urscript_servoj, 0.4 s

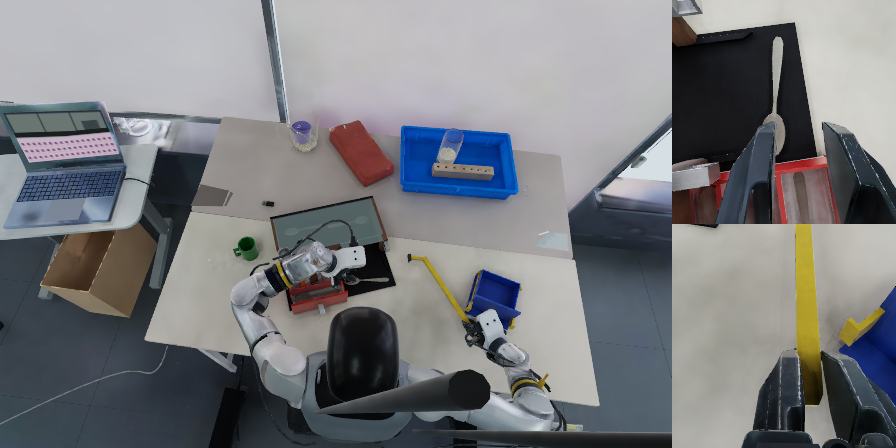R joints 48 -87 0 1 67 -25 31, 196 -295 51, 69 42 -60, 52 -85 0, 12. L joints -70 48 -50 -11 -45 61 -43, 286 7 104, 9 -60 -80, -99 -16 1, 24. Camera -101 41 1093, 48 2 -88, 7 -100 1
servoj([0.8369, -1.5213, -0.0001, 0.0116, 1.1710, -0.4424, 0.5415]) # right
rq_move(218) # right
servoj([-1.2216, 0.8386, -0.8793, -0.1904, -0.7878, 1.0566, -0.7438]) # left
rq_move(180) # left

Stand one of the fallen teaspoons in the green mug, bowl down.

rq_move(255) # right
servoj([-1.3994, 0.5434, -1.0772, 0.1087, -0.6710, 1.1224, -0.7732]) # left
